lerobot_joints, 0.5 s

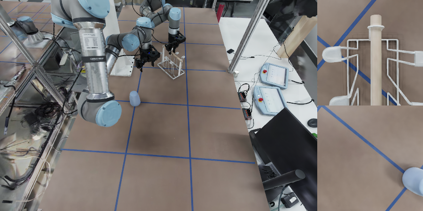R joints 34 -82 143 -112 112 113, 294 -311 262, 1 0 -100, -78 -63 0, 87. L joints -33 -148 -87 -76 -112 -15, 460 -13 180, 0 1 -100, -77 -64 0, 37. Camera 415 -1135 1006, -3 58 -81, 100 6 1
{"right_j1.pos": 33.7, "right_j2.pos": -81.6, "right_j3.pos": 142.5, "right_j4.pos": -111.7, "right_j5.pos": 112.0, "right_j6.pos": 113.4, "right_grip.pos": 99, "left_j1.pos": -33.0, "left_j2.pos": -148.0, "left_j3.pos": -87.0, "left_j4.pos": -76.5, "left_j5.pos": -112.2, "left_j6.pos": -14.9, "left_grip.pos": 42}

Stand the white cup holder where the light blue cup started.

{"right_j1.pos": 33.7, "right_j2.pos": -62.4, "right_j3.pos": 130.6, "right_j4.pos": -118.9, "right_j5.pos": 112.0, "right_j6.pos": 113.4, "right_grip.pos": 44, "left_j1.pos": -39.5, "left_j2.pos": -139.4, "left_j3.pos": -103.0, "left_j4.pos": -67.1, "left_j5.pos": -116.5, "left_j6.pos": -9.4, "left_grip.pos": 43}
